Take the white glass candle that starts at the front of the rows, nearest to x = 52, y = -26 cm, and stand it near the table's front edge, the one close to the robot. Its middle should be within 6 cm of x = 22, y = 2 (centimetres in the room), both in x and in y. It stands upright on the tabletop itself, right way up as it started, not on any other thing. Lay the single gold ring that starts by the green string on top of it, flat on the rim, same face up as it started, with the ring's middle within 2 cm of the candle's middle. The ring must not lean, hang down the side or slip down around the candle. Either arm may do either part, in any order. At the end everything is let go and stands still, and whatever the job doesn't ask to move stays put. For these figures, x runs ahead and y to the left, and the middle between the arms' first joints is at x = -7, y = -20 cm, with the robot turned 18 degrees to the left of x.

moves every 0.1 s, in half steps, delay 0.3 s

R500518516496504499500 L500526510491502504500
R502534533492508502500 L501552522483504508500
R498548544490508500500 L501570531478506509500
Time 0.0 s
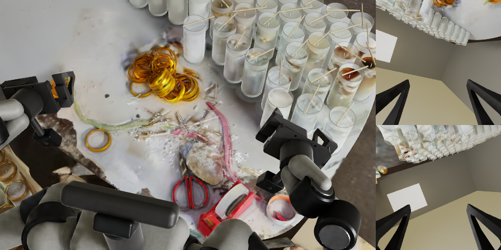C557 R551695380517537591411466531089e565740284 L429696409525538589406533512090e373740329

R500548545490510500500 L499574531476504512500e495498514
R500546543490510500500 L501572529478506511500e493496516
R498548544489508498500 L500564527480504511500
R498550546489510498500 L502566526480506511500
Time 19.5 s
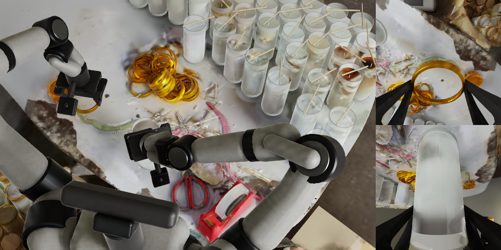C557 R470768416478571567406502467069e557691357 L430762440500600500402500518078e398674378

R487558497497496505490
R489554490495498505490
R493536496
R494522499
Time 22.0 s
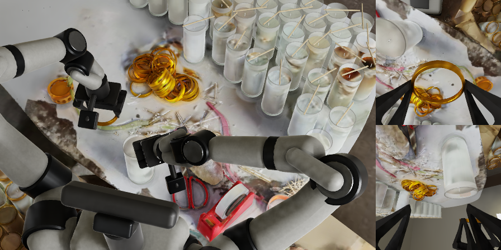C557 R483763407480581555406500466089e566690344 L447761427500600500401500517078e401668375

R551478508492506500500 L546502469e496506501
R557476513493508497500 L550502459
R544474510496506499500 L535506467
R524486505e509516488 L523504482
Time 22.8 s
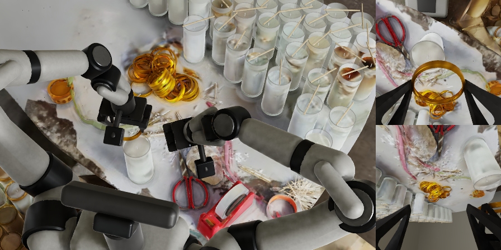C557 R499754411485585551404500471089e572692334 L460760418498600502402498518078e404665374

R517492504 L513514487
R515492503 L514514489
R515492503498502499500 L513514487e490522511
R515492505 L513514487e486524511
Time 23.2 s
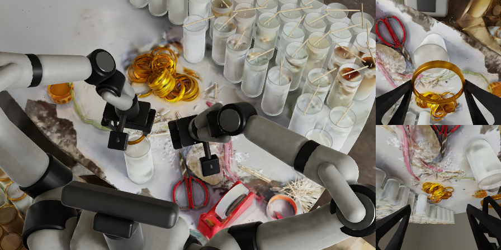C557 R503753411486586549404500472089e573693333 L462763416499600502402499517078e403668375

R511494504e503510497 L509512488
R506498501e503512497 L506508492
L504504493
L505502495
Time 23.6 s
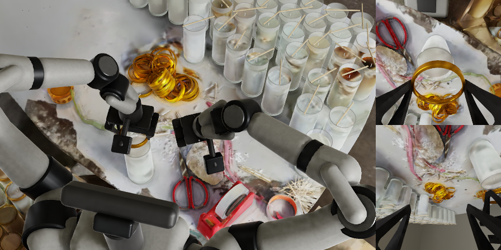C557 R505752412487587548404500473089e573694332 L464766415499600501402499518078e402670377

L505502495
L505502495
L505502495
L503502495
hold
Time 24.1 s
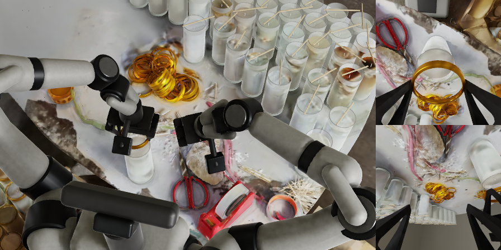C557 R506752412487587548404500473089e573695332 L464766415499600501402499518078e402670377

hold
hold
hold
L499510496
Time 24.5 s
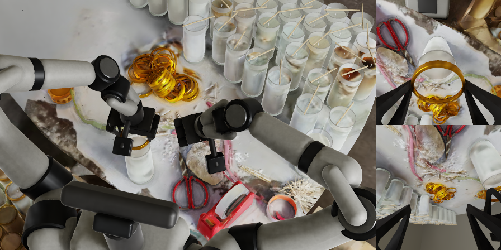C557 R506752412487587548404500474089e573695332 L464766414499600501402499518078e402670377

L501520494
L500526490
L501526494
L501522496e488526509
L501518498e486528510
L498514500
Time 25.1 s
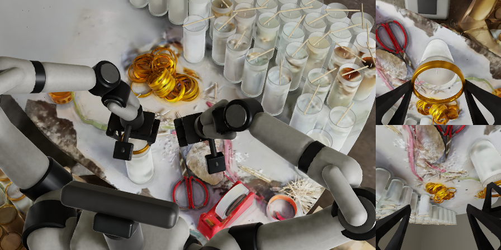C557 R506752412487587548404500474089e573695332 L464770412499600500402499517078e401673378

L499510502
L499504502500500500514
L497502503500500500513
L497504503500500500512
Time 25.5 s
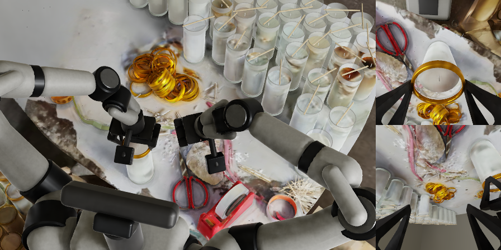C557 R506752412487587548404500474089e573695332 L465773412500600500402500518078e400676379

L499502504
hold
hold
hold
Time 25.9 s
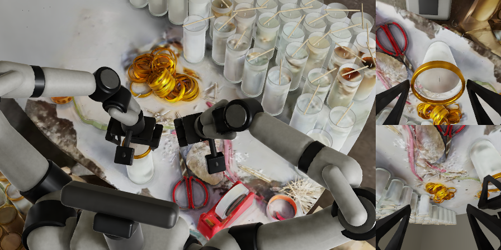C557 R506752412487587548404500474089e573695332 L465773412500600500402500518089e400676379

L498482500
L498466500
L499436502
L501416504e483480471
L501412506e481482472
L504418507
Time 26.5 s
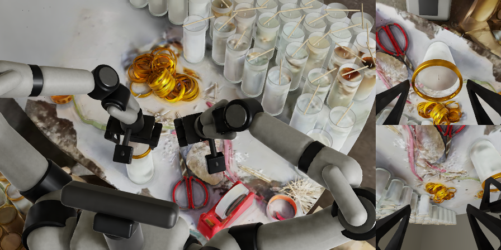C557 R506752412487587548404500474089e573695332 L464770411500600499402500518089e399675378

L503450503
L501478506
hold
hold
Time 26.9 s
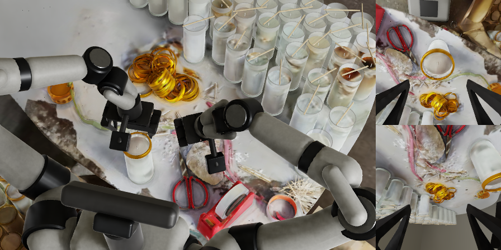C557 R506752412487587548404500474089e573695332 L465754412500600501402500518089e397671373

hold
hold
hold
hold
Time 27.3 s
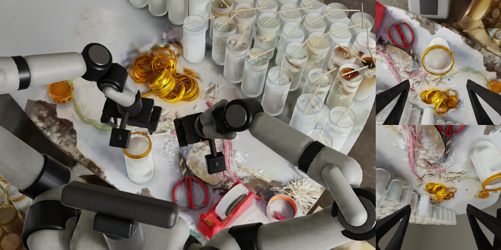C557 R506752412487587548404500474089e573695332 L465754412500600501402500518089e397670372

hold
hold
hold
hold
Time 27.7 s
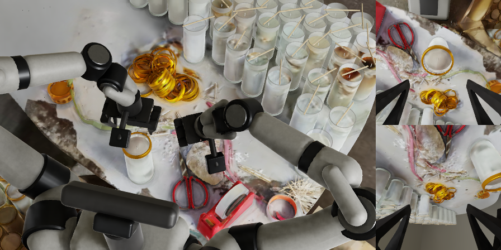C557 R506752412487587548404500474089e573695332 L465754412500600500402500518089e397670372

hold
hold
hold
hold
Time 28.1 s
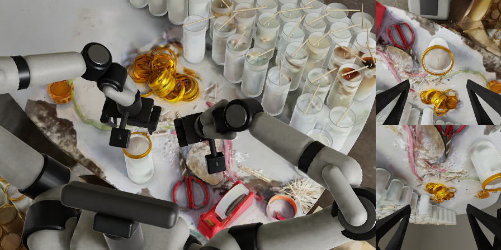C557 R506752412487587548404500474089e573695332 L465754412500600500402500518089e397670372

hold
hold
hold
hold
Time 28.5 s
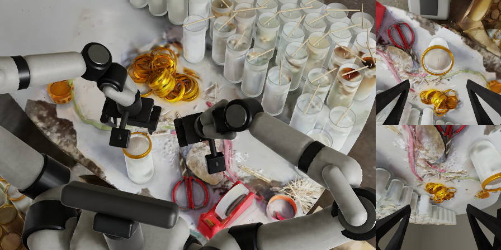C557 R506752412487587548404500474089e573695332 L465754412500600500402500518089e397670372

done
